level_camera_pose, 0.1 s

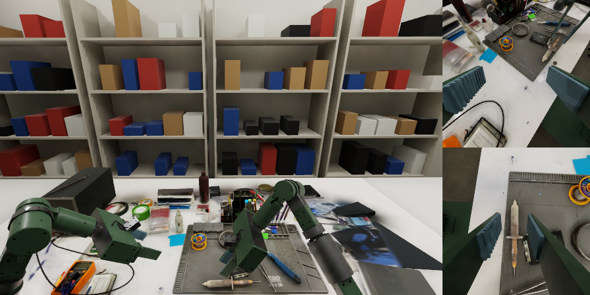R 10 515 467, -53 85 -2, -4 0 100, 36. L -205 441 469, 53 71 46, 65 0 -76, 86. Base. Camera 594, 0 32 95, 100 0 0
R503629367447585498496500600036 L449610367553571546565500424086 B500500500

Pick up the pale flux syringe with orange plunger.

R502630367447585498496500600035 L449610367553571546566500424086
